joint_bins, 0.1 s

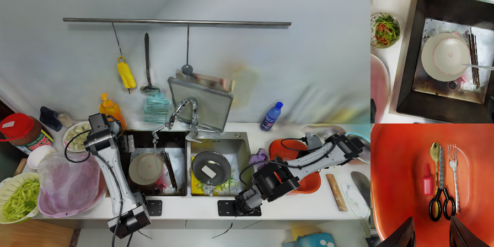R joints -68 86 89 -85 -18 -64, 148 -467 417, 33 0 -94, -6 -100 -2, 33. L joints 26 60 77 -83 6 13, 190 305 448, 39 8 -92, 21 -98 0, 98. Camera -185 41 1178, 56 -2 -83, 0 -100 2

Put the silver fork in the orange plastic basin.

done
